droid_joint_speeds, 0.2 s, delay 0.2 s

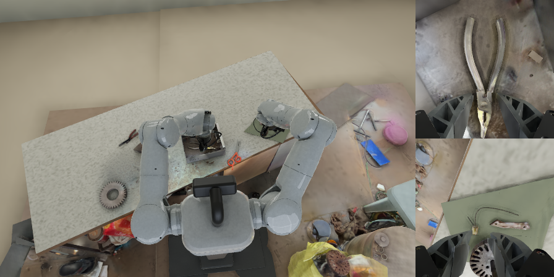R joints 34 -62 -75 -90 11 -6 40, 490 -346 79, 20 -28 -94, 67 74 -8, 26. L joints 159 95 -118 -74 106 -21 41, 442 15 16, 0 0 -100, 97 -25 0, 29. Camera -155 18 1235, 47 -1 -88, -8 -100 -2

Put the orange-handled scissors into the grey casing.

[0.00, 0.00, 0.00, 0.00, 0.00, 0.00, 0.00, 0.67, -0.24, -0.05, -0.05, -0.14, -0.02, -0.02, 0.13, 0.59]
